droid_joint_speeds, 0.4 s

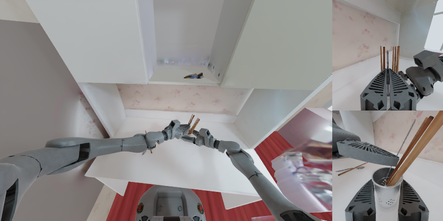R joints -60 -26 -3 -86 10 -1 45, 546 -132 56, 63 68 -37, 73 -68 0, 100. L joints 6 42 91 -98 -53 -8 10, 547 -147 144, 56 -78 -29, -81 -58 0, 5. Base. Camera 54 23 699, 78 1 -62, 0 -100 -1

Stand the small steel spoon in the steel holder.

[0.00, 0.00, 0.00, 0.00, 0.00, 0.00, 0.00, 0.20, 0.07, 0.00, -0.09, -0.01, 0.01, 0.04, -0.03, 0.80, 0.000, 0.000, 0.000]
